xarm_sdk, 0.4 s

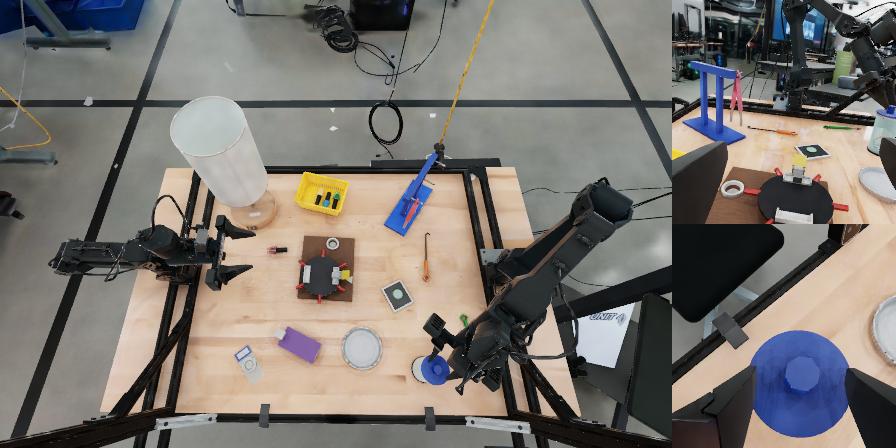R -246 -226 141, -46 44 -77, 69 73 1, 46. L 6 221 209, 5 -100 2, -99 -5 12, 80. Camera -253 6 932, 41 1 -91, 1 -100 -1
right.set_servo_cartesian([-246.3, -226.0, 140.7, 179.4, -39.7, 136.9])
right.set_gripper_position(490)
left.set_servo_cartesian([6.5, 220.5, 209.1, 82.3, -83.2, 10.7])
left.set_gripper_position(850)

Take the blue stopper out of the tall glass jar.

right.set_servo_cartesian([-250.9, -221.4, 134.3, 179.8, -39.7, 136.8])
right.set_gripper_position(437)
left.set_servo_cartesian([6.6, 220.5, 209.1, 82.3, -83.2, 10.8])
